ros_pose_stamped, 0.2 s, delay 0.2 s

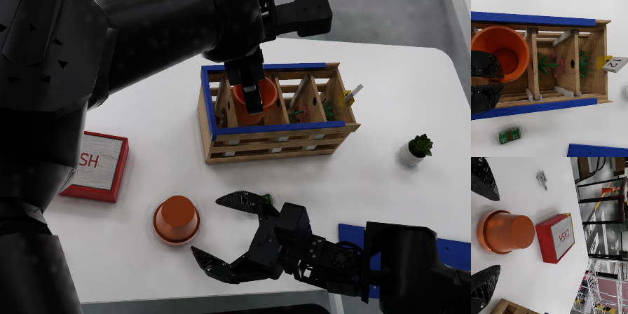R 355 136 63, 47 77 -43, 85 -52 0, 88. L 542 24 135, -7 -35 -93, -100 2 7, 6. Camera 151 209 735, 43 -20 -88, -10 -98 17
right_pose: {position: {x: 0.3546, y: 0.1360, z: 0.0626}, orientation: {x: -0.737, y: -0.414, z: -0.467, w: 0.260}}
right_gripper: {position: 0.0884}
left_pose: {position: {x: 0.5419, y: 0.0241, z: 0.1348}, orientation: {x: 0.694, y: -0.697, z: 0.102, w: 0.150}}
left_gripper: {position: 0.0061}

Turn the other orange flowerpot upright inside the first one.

right_pose: {position: {x: 0.3677, y: 0.1617, z: 0.0502}, orientation: {x: -0.735, y: -0.415, z: -0.467, w: 0.262}}
right_gripper: {position: 0.0877}
left_pose: {position: {x: 0.5390, y: 0.0218, z: 0.1026}, orientation: {x: 0.695, y: -0.696, z: 0.101, w: 0.154}}
left_gripper: {position: 0.0000}
